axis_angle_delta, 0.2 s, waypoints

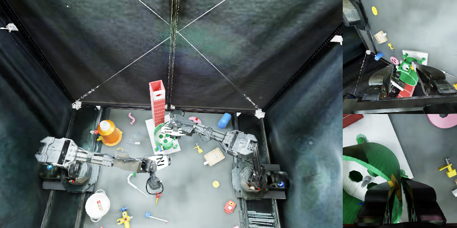R 203 -43 100, -2 -3 -100, -7 -100 3, 4. L 52 4 181, 29 -51 -81, -10 83 -55, 51. Camera -207 7 1226, 44 -2 -90, 4 -100 4

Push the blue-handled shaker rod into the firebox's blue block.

right position: 1.5 -0.8 -0.5; rotation: 0.20 -0.31 -0.93 1.9; gripper: 0.0
left position: 0.0 -0.1 0.0; rotation: -0.28 -0.10 0.95 0.2
